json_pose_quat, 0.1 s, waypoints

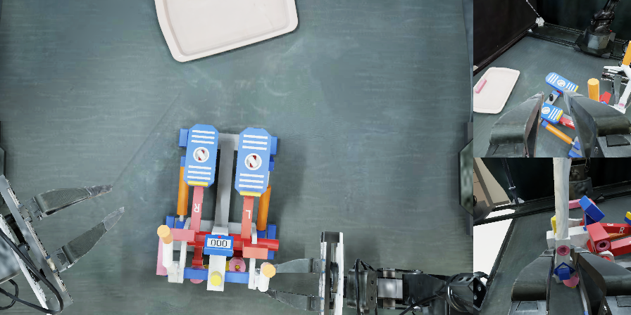R -148 -45 116, 7 100 1, 98 -7 -16, 15. L -28 138 289, 45 -85 -28, -88 -48 4, 21. Camera 3 6 871, 3 -2 -100, 0 -100 2
{"right": {"position": [-0.148, -0.045, 0.116], "rotation": [0.523, -0.552, -0.438, -0.478], "gripper": 0.015}, "left": {"position": [-0.028, 0.138, 0.289], "rotation": [0.318, 0.695, -0.397, 0.508], "gripper": 0.021}}

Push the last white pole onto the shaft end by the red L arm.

{"right": {"position": [-0.144, -0.048, 0.117], "rotation": [0.548, -0.570, -0.414, -0.451], "gripper": 0.000}, "left": {"position": [-0.004, 0.120, 0.312], "rotation": [0.286, 0.722, -0.348, 0.525], "gripper": 0.022}}
